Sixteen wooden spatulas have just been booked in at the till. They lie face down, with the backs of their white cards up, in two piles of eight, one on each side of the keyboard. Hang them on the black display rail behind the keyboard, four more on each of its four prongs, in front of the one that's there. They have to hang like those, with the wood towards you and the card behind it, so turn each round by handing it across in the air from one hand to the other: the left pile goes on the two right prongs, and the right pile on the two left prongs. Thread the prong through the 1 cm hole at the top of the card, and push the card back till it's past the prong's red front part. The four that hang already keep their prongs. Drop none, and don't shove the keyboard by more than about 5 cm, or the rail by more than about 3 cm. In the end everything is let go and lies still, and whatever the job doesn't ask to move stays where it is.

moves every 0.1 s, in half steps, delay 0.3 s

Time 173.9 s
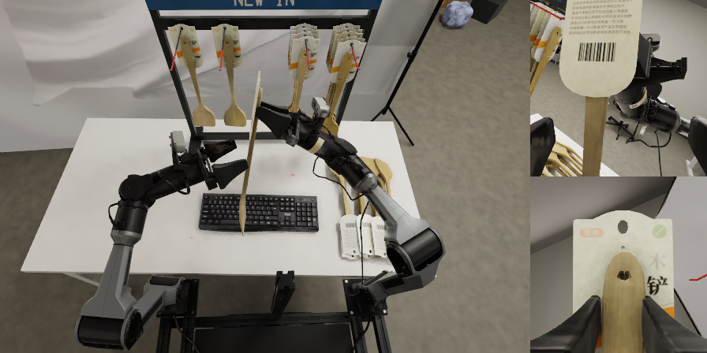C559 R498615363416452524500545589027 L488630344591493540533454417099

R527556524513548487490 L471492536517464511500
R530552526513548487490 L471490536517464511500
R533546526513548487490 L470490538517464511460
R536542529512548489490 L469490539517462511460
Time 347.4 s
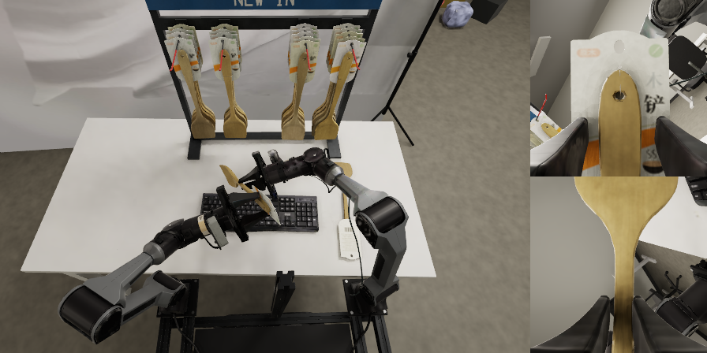C559 R484693358407535486537577448015 L501664328594474524535577447049

L500498500500502500460
L498498499500502500460
L500500497500502500465
L500500497500502500474
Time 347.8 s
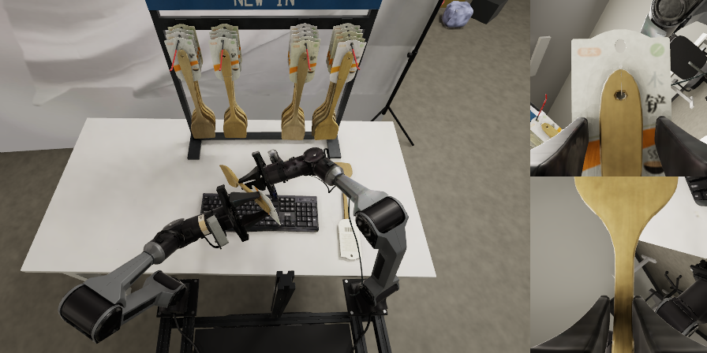C559 R484693358407535486537577448015 L501664328594474524535577447042

L500500497500502500474
L500500497500502500474
hold
hold
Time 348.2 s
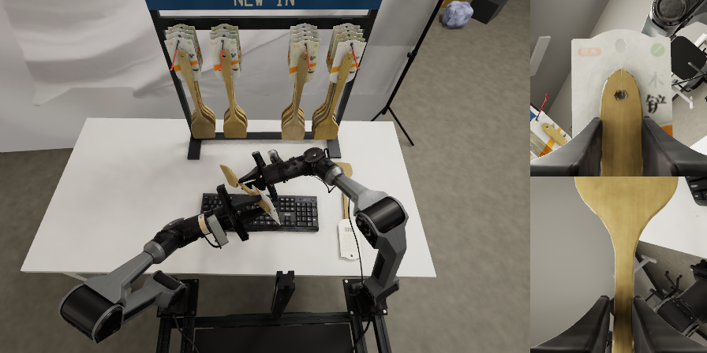C559 R484693358407535486536577447015 L501664329594474524535577446027

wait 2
R500500500500500500540
R500500500500500500540
R500502500500500500540
R500502500500500500540
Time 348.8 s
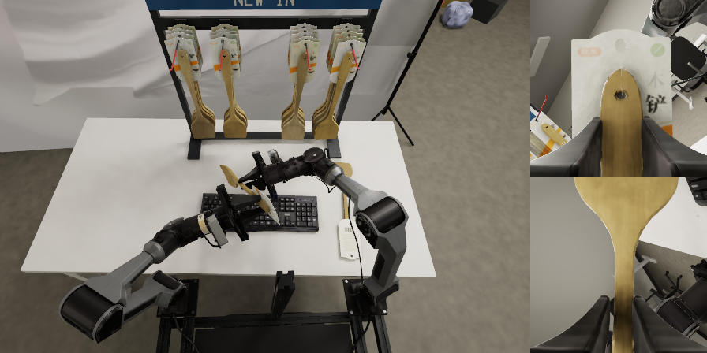C559 R484693358407534486536577447015 L501664329594474524535577446027

R500502500498500499540
R500502500498500499529
R500502500498500499512
hold
